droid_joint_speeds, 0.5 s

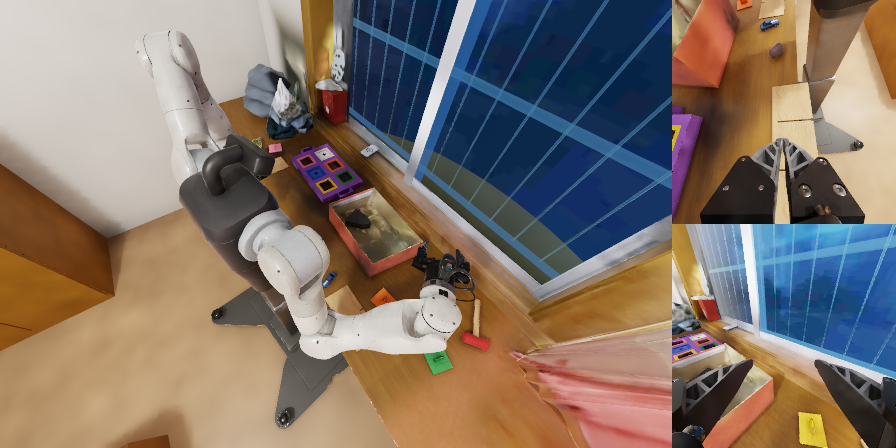R joints -97 -73 150 -119 1 39 82, 358 -404 278, 89 37 -26, 39 -92 2, 82. L joints -68 -56 136 -135 -22 -30 3, 158 271 113, 2 -48 -88, -97 21 -14, 0. Camera -110 -435 913, 41 40 -82, 70 -71 0

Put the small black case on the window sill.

[0.26, 0.09, -0.46, 0.10, 0.06, -0.06, -0.03, 0.00, 0.00, 0.00, 0.00, 0.00, 0.00, 0.00, 0.00, 1.00]
